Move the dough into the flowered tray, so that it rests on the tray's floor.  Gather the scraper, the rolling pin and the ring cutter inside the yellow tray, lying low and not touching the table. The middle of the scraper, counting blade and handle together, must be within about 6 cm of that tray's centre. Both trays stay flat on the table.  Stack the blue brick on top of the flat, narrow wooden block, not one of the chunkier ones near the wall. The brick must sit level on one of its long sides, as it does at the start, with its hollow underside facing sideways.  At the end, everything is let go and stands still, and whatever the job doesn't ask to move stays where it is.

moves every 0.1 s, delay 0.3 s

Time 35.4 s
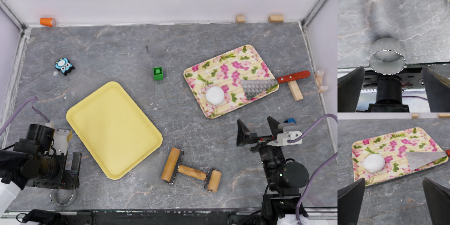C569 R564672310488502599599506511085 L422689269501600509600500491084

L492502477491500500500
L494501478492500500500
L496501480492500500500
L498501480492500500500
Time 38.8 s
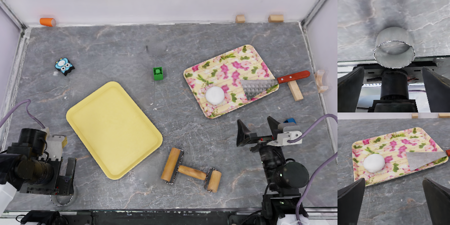C569 R564672310488502599599506511085 L419690264501600503600499492084

L500500494
L500500494
L500500494
L500500495
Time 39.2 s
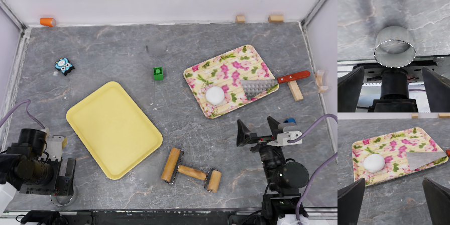C569 R564672310488502599599506511085 L419690264501600502600499492084

L500500495
L500500495
L500500495
L500500495
L500500495
L500500496
L500500497
L500500499
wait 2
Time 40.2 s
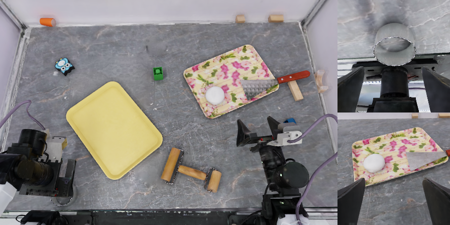C569 R564672310488502599599506511085 L419690263501600500600499492084

hold
L500502498
L500504497
L501508496
L501510497
L501511499
L501512503
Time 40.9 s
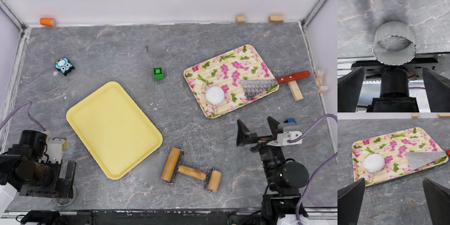C569 R564672310488502599599506511085 L418691261501600499600499492084

L501513507503500500500
L501513508503500500500
L502514509503500500500
L502514508503500500500
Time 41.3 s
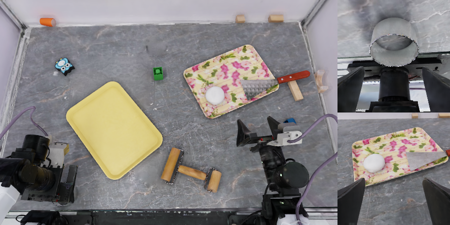C569 R564672310488502599599506511085 L418694259501600497600499492084

L501511508503500500500
L501509508503499500500
L501509509503499500500
L501509508
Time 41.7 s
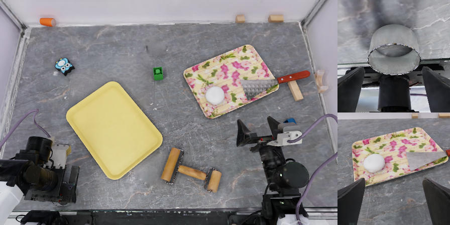C569 R564672310488502599599506511085 L418698259501600497600499492084

L501509507
L501508507
L501507507
L501506506
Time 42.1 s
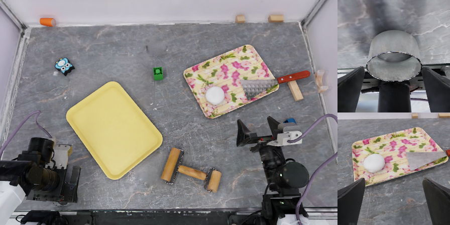C569 R564672310488502599599506511085 L418701259501600498600499492084

L501504506
L501503506
L501502506
L501502505
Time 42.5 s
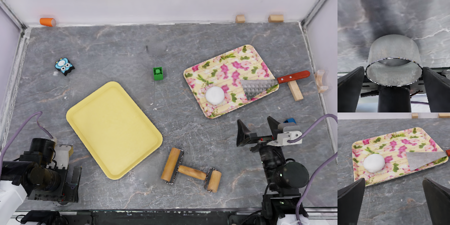C569 R564672310488502599599506511085 L418702259501600498600499492084

L501502504
L501501504
L501501504
L501501505
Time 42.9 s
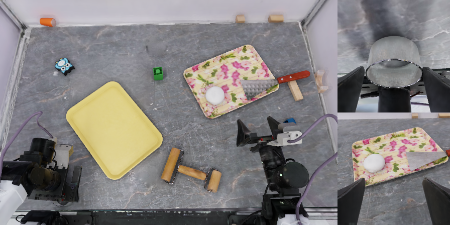C569 R564672310488502599599506511085 L418702260501600498600499492084

L501501505
L501501505
L501501505
L501501505
L501501504
L501501503
L501500502
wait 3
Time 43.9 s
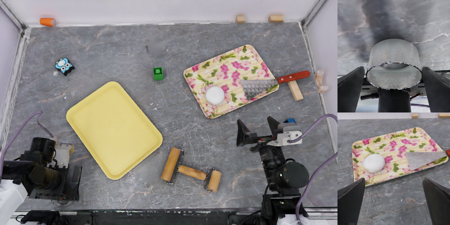C569 R564672310488502599599506511085 L418703260501600499600499492084

L501500501500500500460
L501500501500500500460
L500500501500500500460
L500500501500500501460
L500500501500500501460
